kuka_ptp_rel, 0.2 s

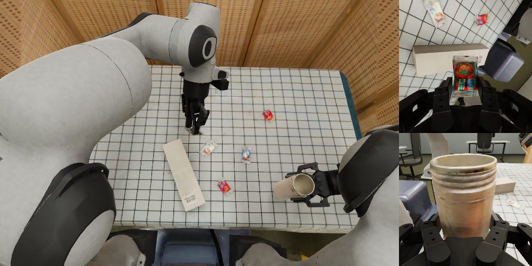R joints 6 22 -52 -141 41 78 138, 251 -316 148, -14 94 -30, 99 15 0, 63. L joints -19 18 -5 -103 -9 85 -8, 413 16 235, -60 7 -80, -70 -52 48, 37. Camera 149 -17 863, 36 1 -93, 5 -100 1

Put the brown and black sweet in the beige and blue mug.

R: GRIP(22.9)
L: PTP_REL {A1 -1.19, A2 0.69, A3 -0.48, A4 1.73, A5 -1.56, A6 -1.92, A7 -4.96}
L: GRIP(0.0)
